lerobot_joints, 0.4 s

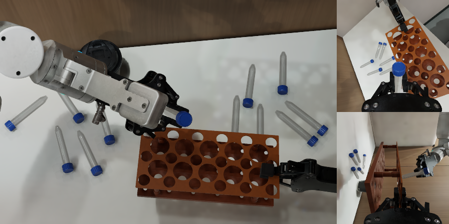R joints 35 65 -48 -90 -34 -57 -14, 437 -141 222, 24 97 0, -1 0 100, 4. L joints -112 22 120 -56 -73 -23 -74, 511 -5 299, -12 -76 -64, -79 47 -41, 13. Camera 208 35 970, 42 -4 -91, -10 -100 0
{"right_j1.pos": 35.2, "right_j2.pos": 64.7, "right_j3.pos": -47.6, "right_j4.pos": -90.2, "right_j5.pos": -33.8, "right_j6.pos": -57.0, "right_j7.pos": -14.3, "right_grip.pos": 6, "left_j1.pos": -112.1, "left_j2.pos": 21.8, "left_j3.pos": 120.0, "left_j4.pos": -55.8, "left_j5.pos": -73.0, "left_j6.pos": -22.9, "left_j7.pos": -73.6, "left_grip.pos": 19}

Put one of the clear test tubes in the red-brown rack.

{"right_j1.pos": 35.2, "right_j2.pos": 64.7, "right_j3.pos": -47.6, "right_j4.pos": -90.2, "right_j5.pos": -33.8, "right_j6.pos": -57.0, "right_j7.pos": -14.3, "right_grip.pos": 0, "left_j1.pos": -110.2, "left_j2.pos": 19.7, "left_j3.pos": 118.0, "left_j4.pos": -55.8, "left_j5.pos": -80.9, "left_j6.pos": -15.4, "left_j7.pos": -71.2, "left_grip.pos": 0}
